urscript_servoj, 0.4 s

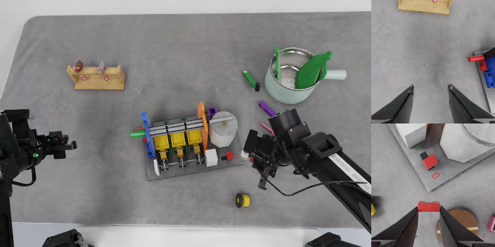R joints 24 73 52 -47 -13 -43, 245 -159 104, 21 31 -93, 93 -36 9, 21. L joints 19 54 58 -57 19 10, 251 332 214, 59 -9 -80, 2 -99 12, 33. Camera -1 2 866, 41 4 -91, 2 -100 -3
servoj([0.4157, 1.2723, 0.9003, -0.8137, -0.2294, -0.7583]) # right
rq_move(194) # right
servoj([0.3244, 0.9493, 1.0089, -0.9960, 0.3256, 0.1714]) # left
rq_move(159) # left

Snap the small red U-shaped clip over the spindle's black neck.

servoj([0.4769, 1.5053, 1.3711, -1.0339, -0.2634, -1.0378]) # right
rq_move(255) # right
rq_move(157) # left
